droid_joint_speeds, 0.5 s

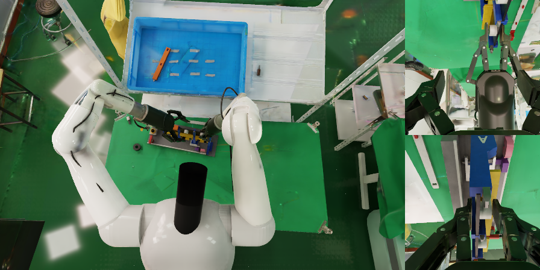R joints -28 99 -13 79 52 -53 156, 414 -50 173, 6 35 -94, -98 19 1, 26. L joints -138 59 123 -50 20 82 -176, 391 23 290, -10 -69 -71, 99 -16 2, 88. Camera 40 -42 1347, 30 -1 -95, -1 -100 1

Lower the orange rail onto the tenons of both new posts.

[0.07, 0.00, -0.02, -0.01, -0.04, -0.08, 0.05, 0.71, 0.00, 0.00, 0.00, 0.00, 0.00, 0.00, 0.00, 0.06]
